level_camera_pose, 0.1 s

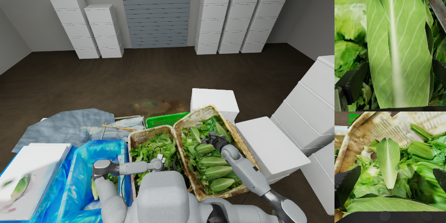R 291 981 634, -24 59 77, 95 -1 30, 100. L -56 1274 478, 13 96 24, 96 -7 -26, 84. Camera 1616, -1 73 68, 100 2 0
R573745409476559577595499530100 L486818370513596524596493474084

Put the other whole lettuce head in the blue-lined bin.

L487818370513596524596493474070
